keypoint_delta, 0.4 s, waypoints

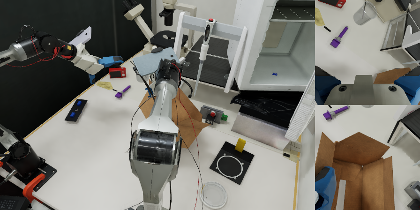R -12 605 705, -18 76 63, 92 -10 38, 2. L -207 594 826, 54 69 48, 79 -62 0, 45. Camera 820, 0 69 72, 100 1 0

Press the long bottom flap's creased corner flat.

R488477496509487519500485516 L506504510501502498493507494
